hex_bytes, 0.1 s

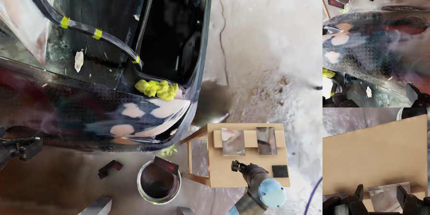R 415 1021 -4, 12 95 28, -97 6 22, 59. L -313 623 75, 7 87 50, -99 1 12, 87. Camera 2003, 6 97 23, 100 -6 0

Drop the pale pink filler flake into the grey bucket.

83596E7C282A77885F684800800800800800800015
